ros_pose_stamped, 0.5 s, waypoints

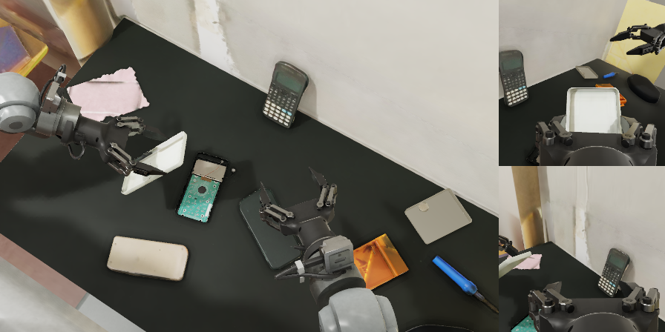R 445 -145 263, 58 69 -44, 77 -63 2, 89. L 384 81 198, 34 -85 -39, -84 -47 28, 81. Camera 139 -261 1117, 32 20 -93, 53 -85 0
right_pose: {position: {x: 0.4452, y: -0.1453, z: 0.2625}, orientation: {x: -0.763, y: -0.369, z: -0.485, w: 0.218}}
right_gripper: {position: 0.0892}
left_pose: {position: {x: 0.3840, y: 0.0809, z: 0.1985}, orientation: {x: 0.755, y: -0.356, z: 0.404, w: 0.375}}
left_gripper: {position: 0.0806}

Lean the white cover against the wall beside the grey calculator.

right_pose: {position: {x: 0.4342, y: -0.0725, z: 0.2541}, orientation: {x: -0.623, y: -0.565, z: -0.400, w: 0.364}}
right_gripper: {position: 0.0894}
left_pose: {position: {x: 0.4119, y: 0.0352, z: 0.2666}, orientation: {x: 0.539, y: -0.437, z: 0.544, w: 0.472}}
left_gripper: {position: 0.0628}
